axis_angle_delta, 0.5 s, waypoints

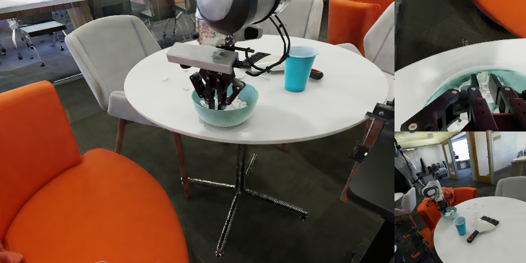R 523 189 51, 3 2 -100, 98 20 4, 20. Camera 175 601 372, 58 -57 -58, -73 -68 -7

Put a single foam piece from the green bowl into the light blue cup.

position: 0.4 0.2 -1.0; rotation: -0.38 -0.43 0.82 1.9; gripper: 2.1
